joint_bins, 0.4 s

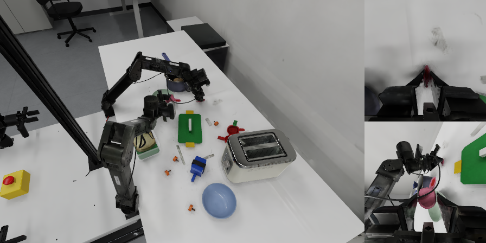R joints 55 100 56 28 15 78, 329 91 131, 74 62 -27, -4 -36 -93, 44. L joints -19 136 121 -49 -4 -9, 545 136 17, 42 -6 -90, -13 -99 1, 14. Camera 123 -568 798, 24 58 -78, 92 -39 0

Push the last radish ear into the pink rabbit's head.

121 132 120 159 113 158 0 131 123 148 105 139 126 0
